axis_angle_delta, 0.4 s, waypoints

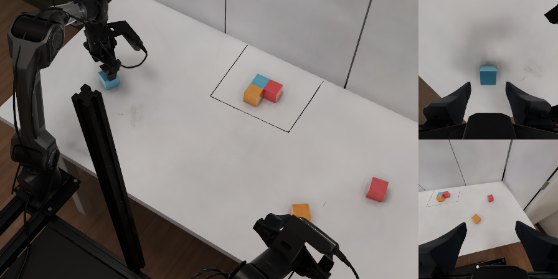R 110 -322 247, 83 -16 -53, -19 -98 0, 100. L 349 391 70, -2 -1 -100, -42 -91 1, 73. Camera -371 -396 1270, 47 29 -84, 53 -85 0

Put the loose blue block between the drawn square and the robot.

right position: 0.0 0.0 0.0
left position: 0.2 0.0 -4.8; rotation: -0.36 0.55 0.75 0.5; gripper: 7.2
